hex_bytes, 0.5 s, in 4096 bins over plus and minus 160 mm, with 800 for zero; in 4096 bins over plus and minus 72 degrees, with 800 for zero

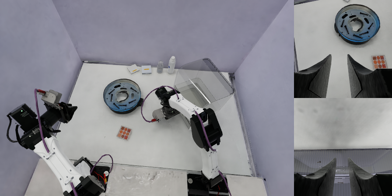R 192 901 447, 23 97 12, -40 -2 92, 20. L -338 655 352, 37 30 88, 93 -2 -38, 28. Camera 943, 1 86 52, 100 -1 0

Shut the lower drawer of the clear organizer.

86E7FF7D57F98097F3C32800800800800800800A89
